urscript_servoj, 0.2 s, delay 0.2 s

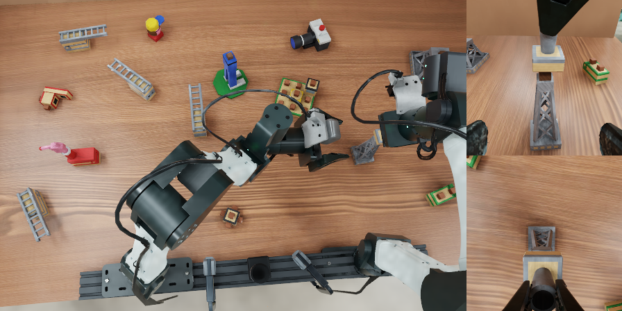R joints -8 72 69 -71 -2 -14, 252 -285 184, 28 2 -96, 9 -100 1, 18. L joints -48 115 53 49 41 9, 255 -193 137, 2 -98 -19, -100 -2 -2, 67. Camera -4 50 883, 31 -1 -95, -7 -100 -1
servoj([-0.1424, 1.2569, 1.2038, -1.2330, -0.0352, -0.2518]) # right
rq_move(207) # right
servoj([-0.8408, 2.0022, 0.9323, 0.8515, 0.7179, 0.1484]) # left
rq_move(74) # left

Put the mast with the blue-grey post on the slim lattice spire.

servoj([-0.1453, 1.2673, 1.2033, -1.2252, -0.0463, -0.2558]) # right
rq_move(248) # right
rq_move(73) # left
